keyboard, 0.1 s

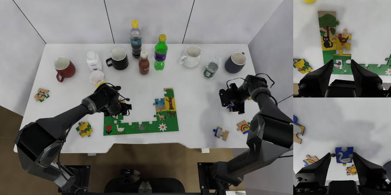R 409 814 317, 2 100 2, -11 -2 99, 63. L -132 798 263, 1 100 1, 100 -1 9, 49. Camera 850, 0 92 40, 100 0 0

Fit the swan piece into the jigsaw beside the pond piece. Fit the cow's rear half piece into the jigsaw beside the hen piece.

R> x6 L> d6 f2 x6
